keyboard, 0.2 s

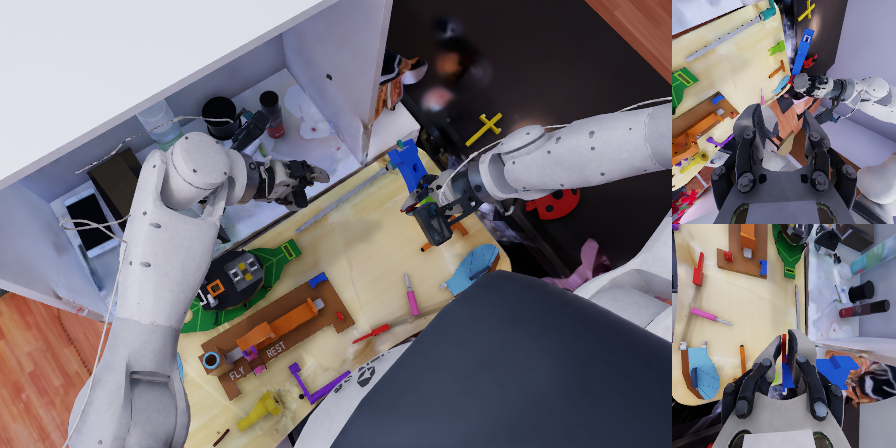R 135 973 333, -72 69 -8, -49 -42 77, 6. L -36 856 336, 67 71 22, 67 -71 23, 50. Camera 1150, 0 95 30, 100 0 0

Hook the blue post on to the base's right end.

R> a13 r8 s12 i2 q7 j2 x6 L> r1 x1
